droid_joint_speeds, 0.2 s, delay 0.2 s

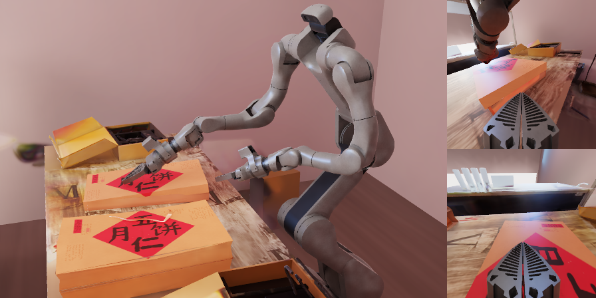R joints -47 -17 -5 -91 25 -35 -16, 693 -315 77, 83 -11 -54, -13 -99 0, 0. L joints 58 22 68 -107 -3 21 21, 313 -239 60, 62 -65 -43, -76 -64 -13, 0. Base. Camera 982 1627 919, -33 -88 -34, -94 35 0

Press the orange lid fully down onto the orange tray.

[0.00, 0.00, 0.00, 0.00, 0.00, 0.00, 0.01, 1.00, -0.01, -0.01, 0.00, 0.06, 0.00, -0.04, -0.01, 1.00, 0.000, 0.000, 0.00]
